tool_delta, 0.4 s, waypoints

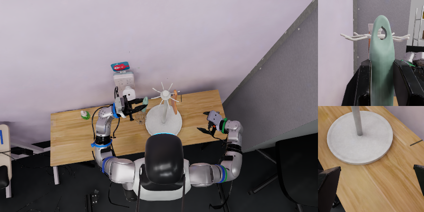R 213 1078 304, -76 56 34, 42 1 91, 80. L -61 863 321, 94 -24 24, 25 -2 -97, 19. Camera 1249, 0 94 34, 100 0 0

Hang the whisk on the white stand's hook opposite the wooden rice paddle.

R500500500 L489499516499498502481
